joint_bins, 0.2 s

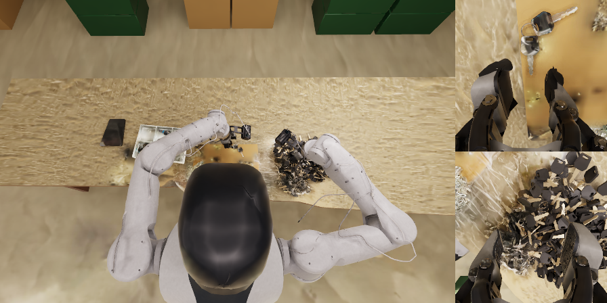R joints -16 -13 18 -111 -11 -14 66, 410 -301 152, 26 26 -93, 75 -66 3, 68. L joints -7 -90 32 -52 6 -38 -37, 496 -27 60, 2 -27 -96, -100 3 -3, 33. Camera 68 -20 1160, 33 1 -94, 0 -100 -1

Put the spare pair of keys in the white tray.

128 128 128 128 128 128 128 144 129 124 127 132 124 127 124 73
